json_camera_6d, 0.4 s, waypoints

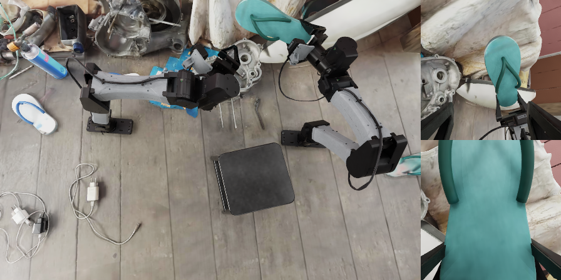R 300 -374 707, -51 -81 28, 28 -47 -84, 75. L 51 -256 623, 37 -83 42, 42 -26 -87, 76. Camera 890, 0 -19 -98
{"right": {"position": [0.300, -0.374, 0.707], "rotation": [-0.812, 0.348, -0.469, 0.281, -0.471, -0.836], "gripper": 0.075}, "left": {"position": [0.051, -0.256, 0.623], "rotation": [-0.829, -0.497, -0.255, 0.422, -0.259, -0.869], "gripper": 0.076}}

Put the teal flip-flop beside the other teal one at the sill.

{"right": {"position": [0.419, -0.317, 0.627], "rotation": [-0.661, 0.050, -0.749, 0.586, -0.589, -0.557], "gripper": 0.035}, "left": {"position": [-0.071, -0.241, 0.641], "rotation": [-0.729, -0.656, -0.198, 0.561, -0.406, -0.721], "gripper": 0.048}}
